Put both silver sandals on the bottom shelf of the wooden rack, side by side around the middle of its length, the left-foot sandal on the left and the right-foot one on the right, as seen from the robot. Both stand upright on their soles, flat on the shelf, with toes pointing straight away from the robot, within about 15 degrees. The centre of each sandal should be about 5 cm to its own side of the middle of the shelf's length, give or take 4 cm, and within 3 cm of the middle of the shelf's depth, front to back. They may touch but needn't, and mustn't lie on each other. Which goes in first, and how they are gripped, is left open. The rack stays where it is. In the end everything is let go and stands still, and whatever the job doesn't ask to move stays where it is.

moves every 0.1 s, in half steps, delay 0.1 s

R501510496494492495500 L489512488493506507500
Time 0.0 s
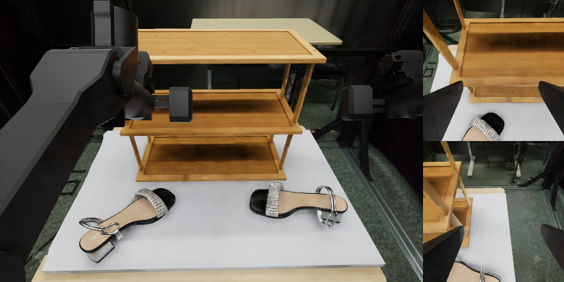C540 R588566350502566576600499499087 L471564348498565576600502500087

R501520490488486486500 L480522477487510515500
R500538482478470477500 L459546453472522526500
R500552476469458472500 L446564435459532533500
R501564469466446472494 L434576421453538531494
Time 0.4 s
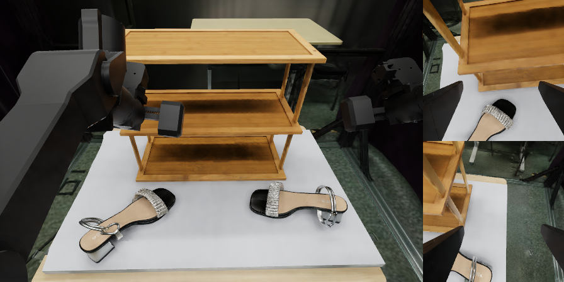C540 R589571347499574568598488514087 L465570342498574567598513489087

R501570466465442474494 L433578419453540525494
R502572464466438481500 L429580417458538514500
R501574463467434483500 L432580417463538505500
R501576463471432493500 L432580417471534493500
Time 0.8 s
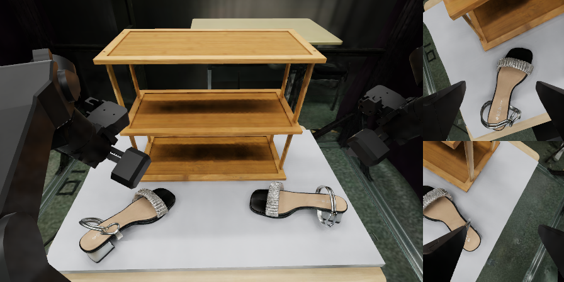C540 R590583341490587548584482550081 L453583327500590544590519460080

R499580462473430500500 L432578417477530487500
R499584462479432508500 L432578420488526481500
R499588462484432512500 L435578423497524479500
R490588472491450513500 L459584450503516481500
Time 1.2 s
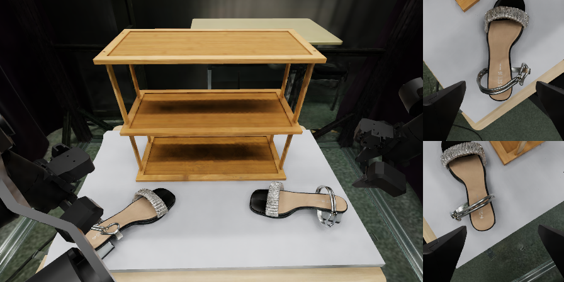C540 R590601332470594519545496589081 L438601308519594528579502439080

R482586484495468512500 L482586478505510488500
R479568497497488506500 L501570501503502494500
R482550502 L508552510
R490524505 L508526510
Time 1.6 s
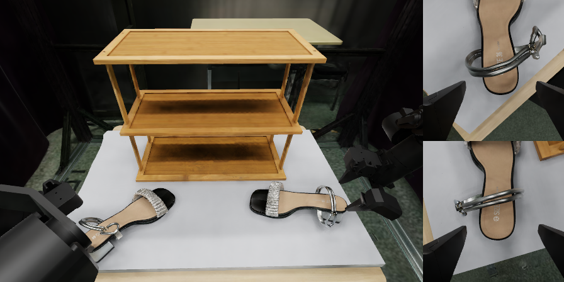C540 R587616329461592509526502596081 L435616304528591529575498434080

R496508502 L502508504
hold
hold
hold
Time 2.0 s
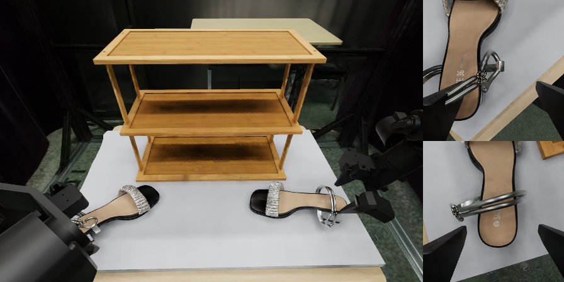C540 R586618329461592509527502596081 L435618305528591529576498435080

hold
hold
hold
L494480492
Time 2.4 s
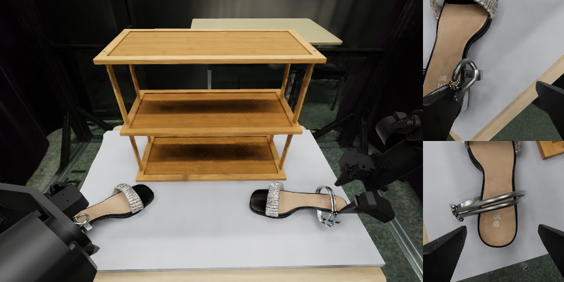C540 R586618329461592509527502596081 L436618305528591529576498435080

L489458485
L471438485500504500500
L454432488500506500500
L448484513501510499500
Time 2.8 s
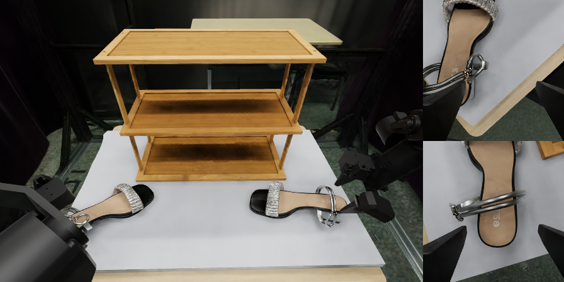C540 R586618329461592509527502596081 L431609303528591530575498434080

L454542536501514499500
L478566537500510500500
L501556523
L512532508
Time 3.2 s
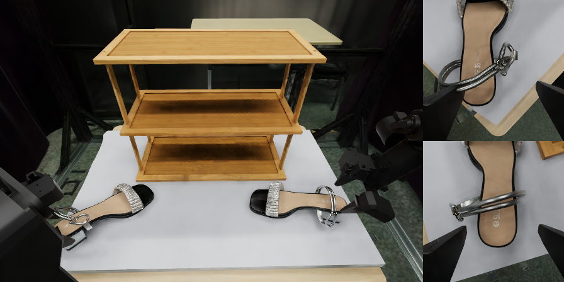C540 R586618329461592509527502596081 L424615308530591528570499428080

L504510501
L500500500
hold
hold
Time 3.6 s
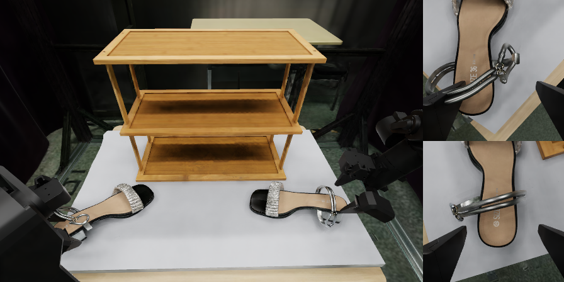C540 R586618329461592509527502596081 L425618309531591528570498429080

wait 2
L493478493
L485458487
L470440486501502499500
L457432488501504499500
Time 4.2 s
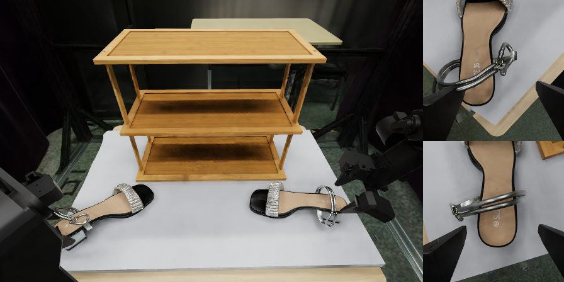C540 R586618329461592509527502596081 L424614308531591528570498429080

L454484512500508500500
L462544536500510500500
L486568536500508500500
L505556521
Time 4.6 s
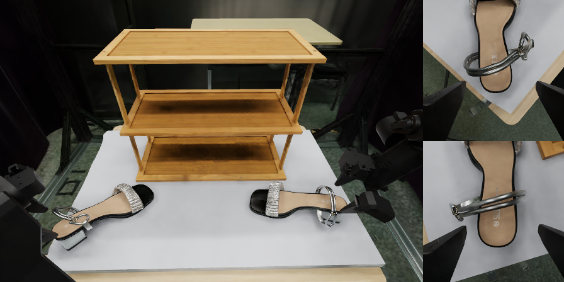C540 R586618329461592509527502596081 L415612311533591527566498425080

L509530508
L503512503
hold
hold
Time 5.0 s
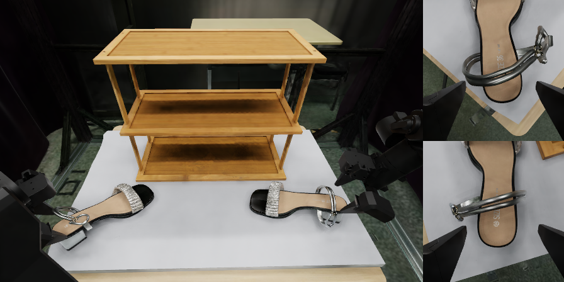C540 R586618329461592509527502596081 L416618312533591527566498425080

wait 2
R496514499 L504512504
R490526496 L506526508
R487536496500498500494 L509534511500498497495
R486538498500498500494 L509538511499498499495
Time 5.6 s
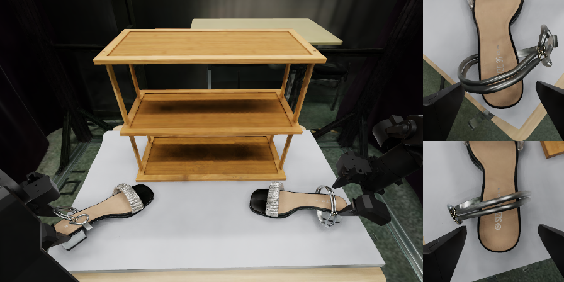C540 R585620329461592509527502596081 L417620313533591526565498424080

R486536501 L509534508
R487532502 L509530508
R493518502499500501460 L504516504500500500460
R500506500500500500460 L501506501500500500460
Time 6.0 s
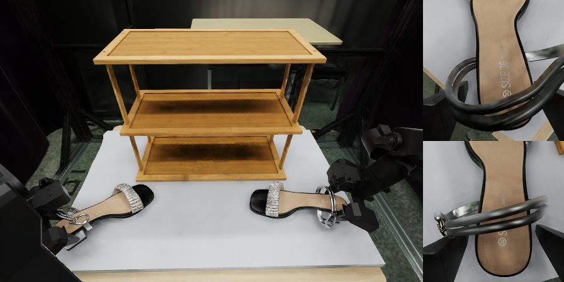C540 R582628329461592509526502597067 L419627315533591526566498425068

R501502499499500499471 L500500500500500500470
R500502500500500500481 L500500500500500500481
R501500501500500500481 L500500500500500500481
R500500500500500500481 L500500500500500500481
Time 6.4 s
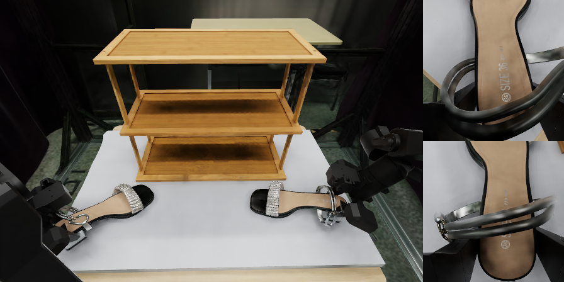C540 R582628329461592508526502597050 L419627315533591526566498425050

R500486500 L500488500
R500474500 L500474500503500500490
R501460501 L500460500
R499456501 L500454500
R499458501500500503490 L499458501
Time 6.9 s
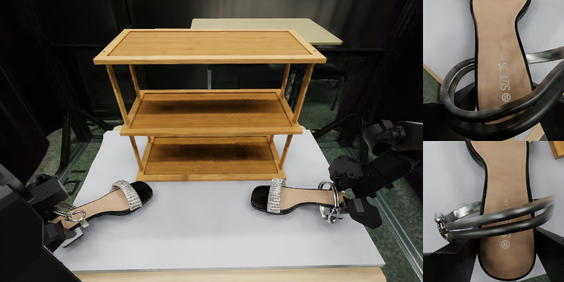C540 R583623329462592508526502597050 L419622315533590527566498425050

R499462501 L500464500
R500478500 L500478500
R501492501 L499490501
hold
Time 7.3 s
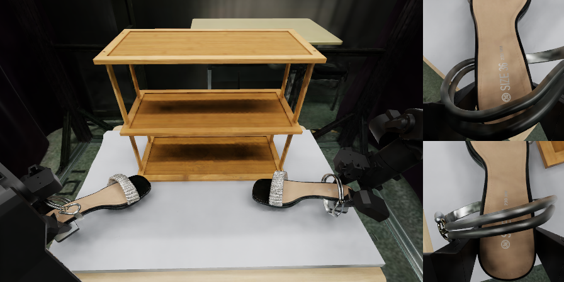C540 R583617329461592508526503596050 L419616315534590527566498425050

hold
hold
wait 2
L522500509499496499490
L542502516499494501490
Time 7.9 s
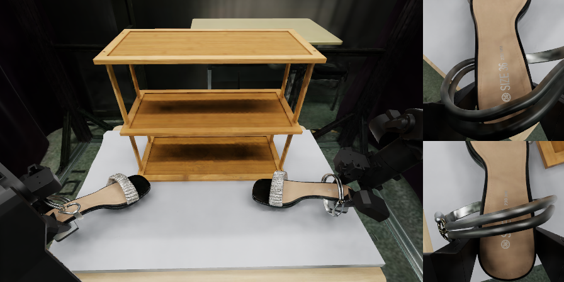C540 R583617329460592508526503596050 L419616315533590527566498425050

L579504528499488501490
L604502537499482501490
L624502544501474499490
L627502547504468496490
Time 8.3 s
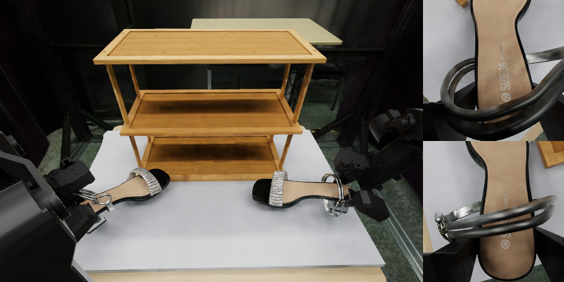C540 R583617329460591508526503596050 L436617321529591528573498432050

L629504548511462491490
L627502550518458489490
L626502549518450492490
L624502547517444493490
